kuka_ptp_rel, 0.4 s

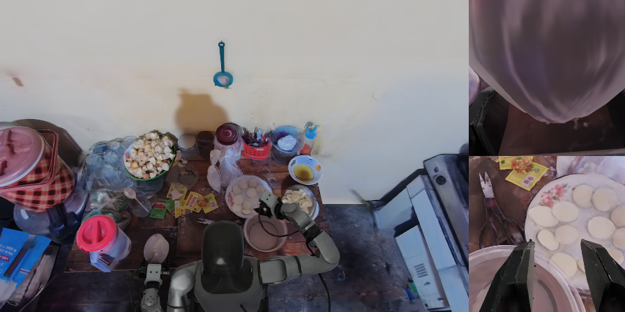R joints -26 -79 11 -26 67 41 28, 280 -126 139, 43 66 -62, 83 -55 -1, 37. L joints 59 13 27 -21 -22 -27 -26, 104 286 59, 96 5 -28, -1 -97 -22, 75. Camera -166 -8 1190, 55 -2 -83, -3 -100 1

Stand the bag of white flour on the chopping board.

R: GRIP(36.9)
L: PTP_REL {A1 0.63, A2 0.76, A3 -4.36, A4 -4.77, A5 5.51, A6 -0.49, A7 -2.47}
L: GRIP(59.4)
